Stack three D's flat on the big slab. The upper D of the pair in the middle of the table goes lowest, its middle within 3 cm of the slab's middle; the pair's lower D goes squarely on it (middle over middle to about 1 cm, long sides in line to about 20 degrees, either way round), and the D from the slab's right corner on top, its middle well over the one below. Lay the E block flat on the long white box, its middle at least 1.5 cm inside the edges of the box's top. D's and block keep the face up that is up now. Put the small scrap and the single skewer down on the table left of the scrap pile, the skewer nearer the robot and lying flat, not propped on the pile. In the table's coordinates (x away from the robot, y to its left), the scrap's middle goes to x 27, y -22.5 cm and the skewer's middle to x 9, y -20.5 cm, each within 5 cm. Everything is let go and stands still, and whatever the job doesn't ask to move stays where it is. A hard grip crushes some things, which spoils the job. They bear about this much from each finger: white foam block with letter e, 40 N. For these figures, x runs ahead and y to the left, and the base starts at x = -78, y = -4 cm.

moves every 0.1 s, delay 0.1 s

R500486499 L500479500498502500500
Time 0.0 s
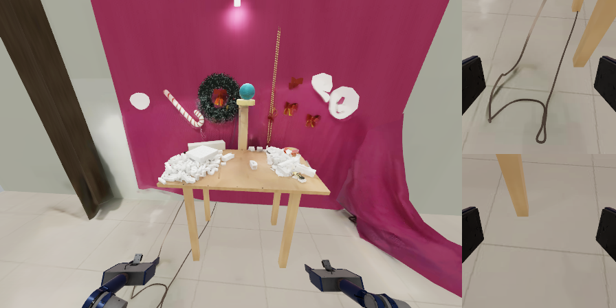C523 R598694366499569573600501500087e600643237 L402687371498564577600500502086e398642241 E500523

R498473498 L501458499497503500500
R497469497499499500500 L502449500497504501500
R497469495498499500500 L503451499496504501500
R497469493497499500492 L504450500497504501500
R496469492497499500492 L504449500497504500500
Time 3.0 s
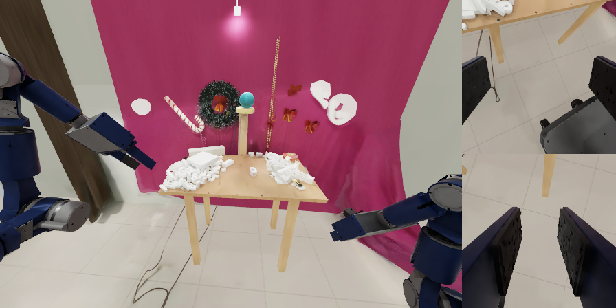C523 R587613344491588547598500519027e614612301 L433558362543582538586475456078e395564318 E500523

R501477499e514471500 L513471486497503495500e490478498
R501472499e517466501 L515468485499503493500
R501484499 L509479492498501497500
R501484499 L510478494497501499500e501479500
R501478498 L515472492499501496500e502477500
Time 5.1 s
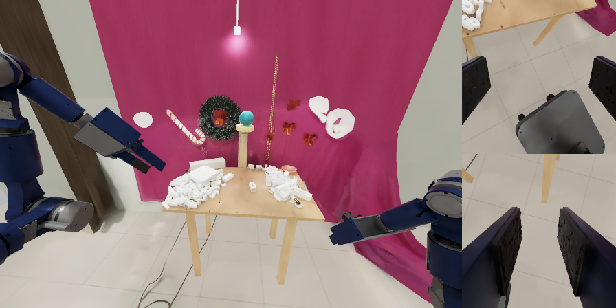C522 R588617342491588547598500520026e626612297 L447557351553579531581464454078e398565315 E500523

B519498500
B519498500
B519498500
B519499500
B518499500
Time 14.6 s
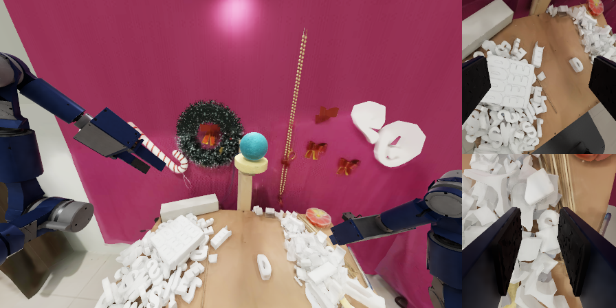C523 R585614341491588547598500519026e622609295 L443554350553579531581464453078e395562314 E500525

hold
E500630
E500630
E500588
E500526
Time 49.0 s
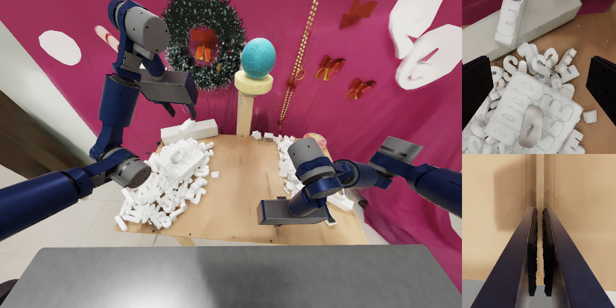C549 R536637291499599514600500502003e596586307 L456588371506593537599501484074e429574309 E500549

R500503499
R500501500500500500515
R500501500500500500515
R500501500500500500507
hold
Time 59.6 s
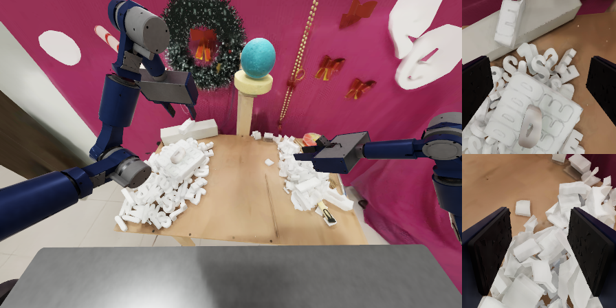C549 R561609343454569555576499565042e645601274 L456588372506593537599501484074e429575308 E500549

hold
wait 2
L506510494499499501500e504507497
L522533478496497502500e515524489
L540556457494494503500e527541478
L552565439493492502500e535549467
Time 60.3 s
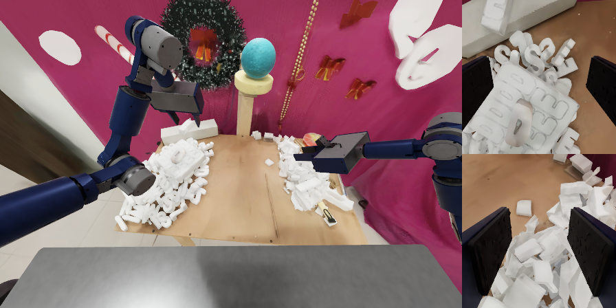C549 R561609342454569555576499565042e645601274 L462597365502594533599502489074e433580305 E500549

L554558431493492500500e536546461
L546542437495494498500e531536463
L529523458497496497500e519522474
L511508483e508508489
L502501497
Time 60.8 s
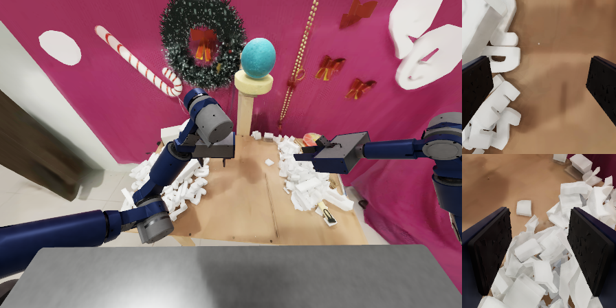C549 R561609342454569555576499565042e645601274 L483619338500597526600500500074e447598290 E500549

hold
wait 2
L501504504
L501507509
L502509509500501500500
L501511507
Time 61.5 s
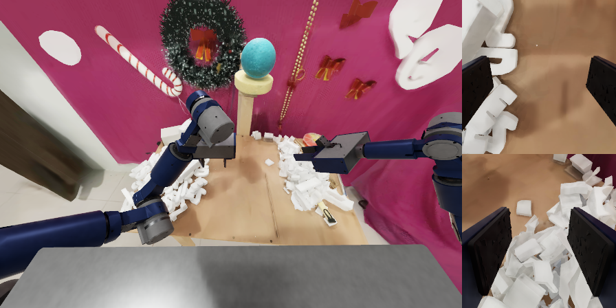C549 R561609342454569555576499565042e645601274 L484621341500597525600500500074e447599290 E500549

L501512506
L501512505
L500512503501501500500
L500513502
L500514501
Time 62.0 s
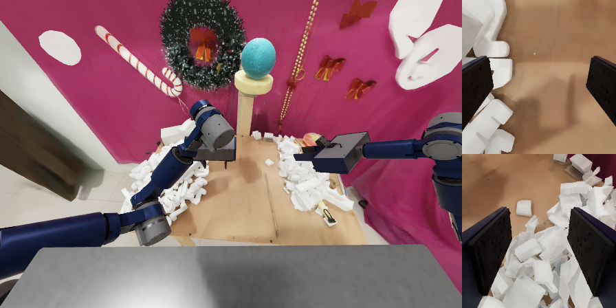C549 R561609342454569555576499565042e645601274 L484627343500597526600500499074e444602289 E500549

L500514501
L500513501
L500513500
L500510500
L499507500
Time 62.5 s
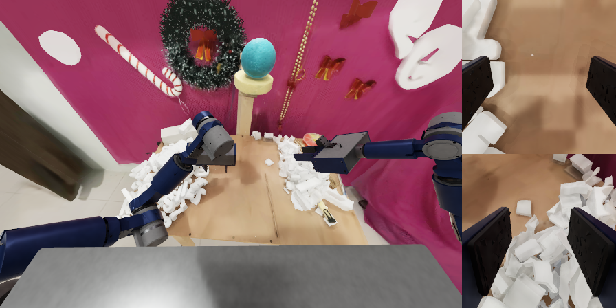C549 R561609342454569555576499565042e645601274 L484634343501597526600500498074e442606288 E500549

L500505500
L500504500
L506502499
L512501499
L509501499
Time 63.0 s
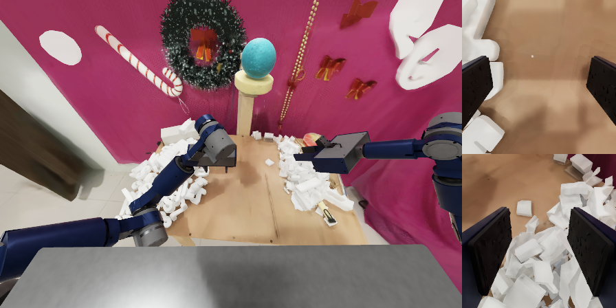C549 R561609342453569555576499565042e645601274 L485635343499596527600501498074e443606287 E500549

L509501498
L513501498
L510501498
L510501498
L513501498
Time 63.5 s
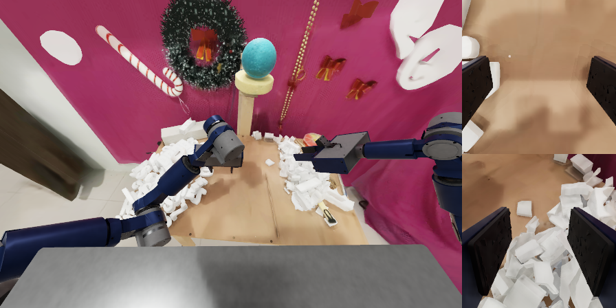C549 R561609342454569555576499565042e645601274 L490635343500596527600501498074e446604287 E500549

L510501498
L510501498
L513501497
L510501498
L500500500500500500500 B500500500
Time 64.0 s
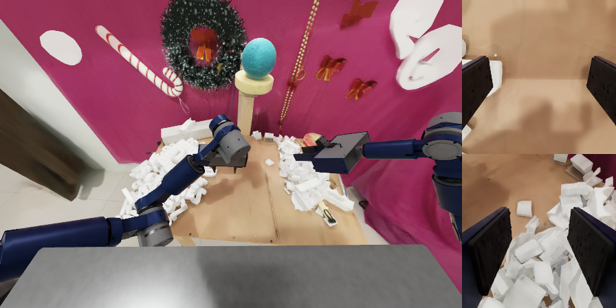C549 R561609342454569555576499565042e645601274 L493635343499596527600502498075e448603287 E500549

L500500500500500500500
L497504500
L498500500
L498499499
hold
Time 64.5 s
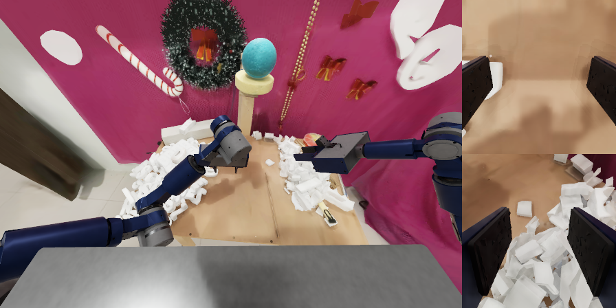C549 R561609342454569555576499565042e645601274 L494635343500596527600501497075e448603286 E500549

hold
hold
L502500500
L503500500
L507500499
L510500498
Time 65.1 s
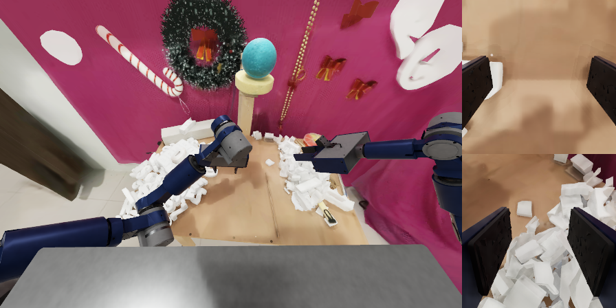C549 R561609342454569555576499565042e645601274 L494635343499596527600502498075e449602286 E500549

L512500498
L512501499
L507495500
L503490499
L484482499499502499500
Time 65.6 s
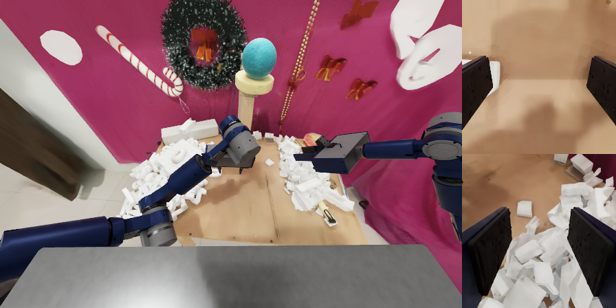C549 R561609342454569555576499565042e645601274 L498635342499596527600501498075e451600286 E500549

L468475499499504499500
L460475499e488503506
L461475499
L478485499
L494496500
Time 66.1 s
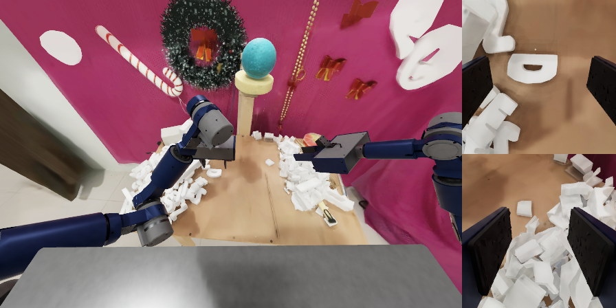C549 R561609342454569555576499565042e645601274 L483623341501597526600500495075e446601289 E500549

hold
hold
L500505501
L500510501500502500500
L500513501
L500513501
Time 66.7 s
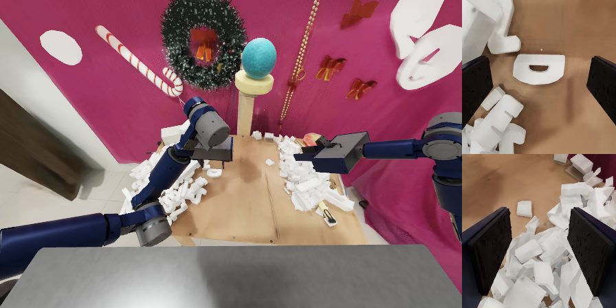C549 R561609342454569555576499565042e645601274 L482625341501597526600500493075e445602289 E500549

L499513500500501500500
L499514500
L500514500500501500500
L500513500
L500513500
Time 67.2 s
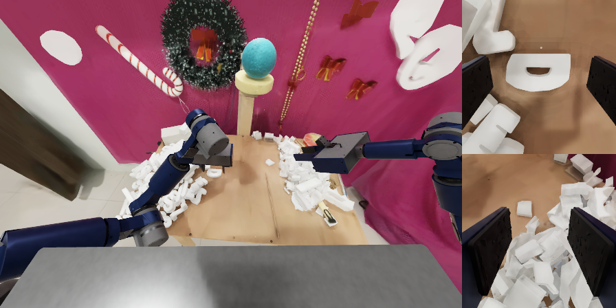C549 R561609342454569555576499565042e645601274 L482632341502597525600500491075e442606287 E500549

L500514500
L500510500
L499505500
L499502500500501500495
L500501500500501500495
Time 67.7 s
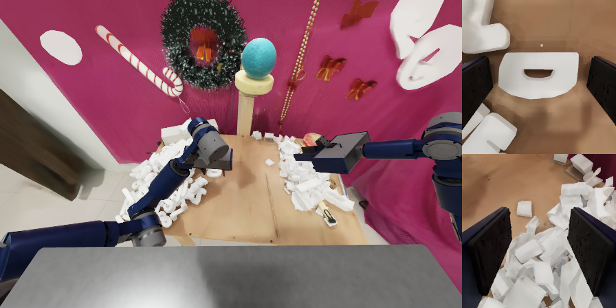C549 R561609342454569555576499565042e645601274 L482637341502597525600500491073e441609285 E500549

L500500500500500500489
L500499500500500500489
L500489500500500500489
L500480501500500500489
L501462501502504497492
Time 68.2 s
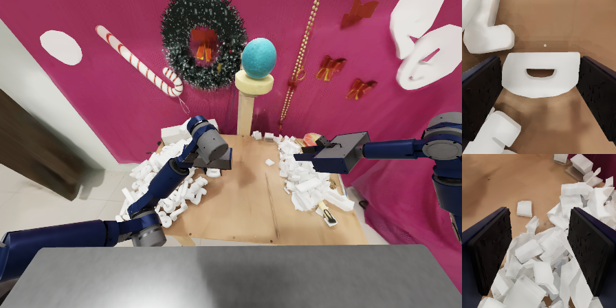C549 R561609342454569555576499565042e645601274 L482634342502597525600501491057e442606287 E500549

L501448501503509494493
L500442501502506496495
L499442501501501499495
L501465500501500499505
L501489500
